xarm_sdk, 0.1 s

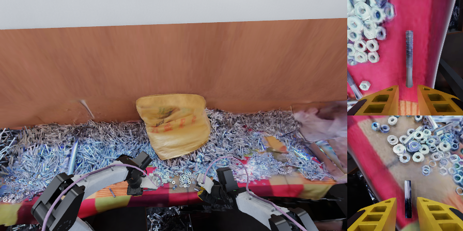R 241 -141 342, 28 60 -75, 90 -43 0, 23. L 228 160 350, 1 -5 -100, -99 -12 -1, 20. Camera -63 -19 1189, 69 3 -73, 6 -100 1
right.set_servo_cartesian([241.0, -141.2, 341.6, -179.9, -41.1, 64.7])
right.set_gripper_position(206)
left.set_servo_cartesian([228.3, 159.7, 349.7, -179.6, -3.1, -83.4])
left.set_gripper_position(183)

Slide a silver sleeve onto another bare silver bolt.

right.set_servo_cartesian([241.2, -141.0, 341.8, -180.0, -41.2, 64.8])
right.set_gripper_position(208)
left.set_servo_cartesian([226.0, 160.3, 350.5, -180.0, -2.9, -83.6])
left.set_gripper_position(185)
